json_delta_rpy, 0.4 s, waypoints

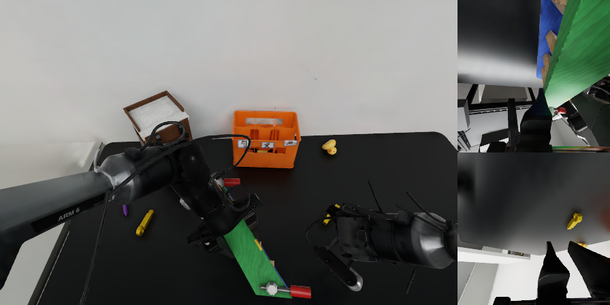R 238 -231 103, 34 -44 -83, 78 63 -1, 30. L 199 30 167, -21 -43 -88, 40 -86 33, 51. Camera 27 36 628, 65 3 -76, -1 -100 -4

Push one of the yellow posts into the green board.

{"right": {"position": {"x": 55.9, "y": 51.8, "z": -54.0}, "rotation": {"roll": -9.8, "pitch": -11.0, "yaw": 9.7}}, "left": {"position": {"x": 29.2, "y": 41.0, "z": 12.5}, "rotation": {"roll": 0.4, "pitch": -17.2, "yaw": -22.8}, "grip": 0.41}}
